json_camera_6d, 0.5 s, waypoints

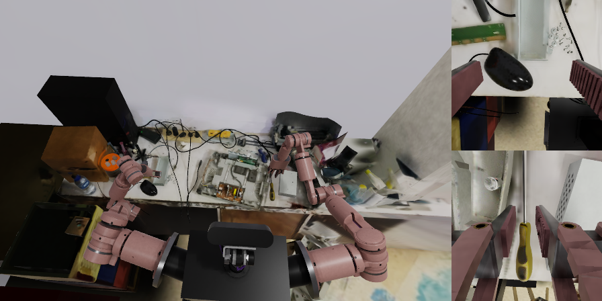R 264 137 1337, -5 54 84, 100 6 2, 21. L -389 133 1245, 1 28 96, 100 3 -2, 81. Camera 1254, 0 -55 -84
{"right": {"position": [0.264, 0.137, 1.337], "rotation": [0.037, -0.840, 0.541, 0.998, 0.057, 0.021], "gripper": 0.021}, "left": {"position": [-0.389, 0.133, 1.245], "rotation": [0.033, -0.961, 0.275, 0.999, 0.029, -0.016], "gripper": 0.081}}

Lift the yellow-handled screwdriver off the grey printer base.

{"right": {"position": [0.262, 0.158, 1.373], "rotation": [0.044, -0.842, 0.537, 0.998, 0.059, 0.011], "gripper": 0.020}, "left": {"position": [-0.389, 0.133, 1.245], "rotation": [0.032, -0.961, 0.274, 0.999, 0.029, -0.015], "gripper": 0.081}}
